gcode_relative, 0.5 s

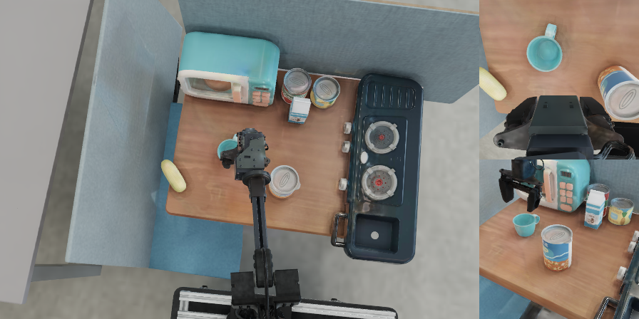R 324 69 131, -6 11 -99, -3 -99 -11, 53. Camera 123 54 1099, 21 2 -98, 10 -100 0

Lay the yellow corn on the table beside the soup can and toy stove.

G91 G1 X-5.1 Y55.3 Z-15.3 A-0.2 B-2.0 C11.7 S53.2
